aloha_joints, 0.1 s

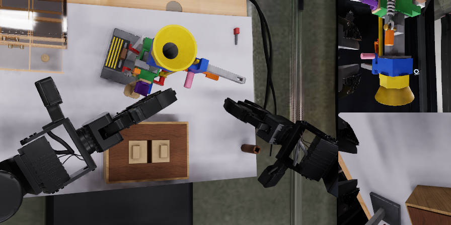R joints 91 -83 -67 -144 57 -12 34, 347 -214 141, 51 35 -79, 3 91 42, 47. L joints -77 82 -111 -145 147 -8 -20, 346 26 308, 49 -87 2, -4 0 100, 28. Camera 292 202 876, 4 -30 -95, -1 -95 30
[-1.350, 1.438, -1.931, -2.524, 2.559, -0.136, -0.351, 0.33, 1.586, -1.444, -1.177, -2.506, 0.994, -0.211, 0.598, 0.58]

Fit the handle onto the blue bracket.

[-1.350, 1.438, -1.931, -2.524, 2.559, -0.136, -0.351, 0.33, 1.560, -1.421, -1.232, -2.517, 0.819, -0.287, 0.776, 0.59]
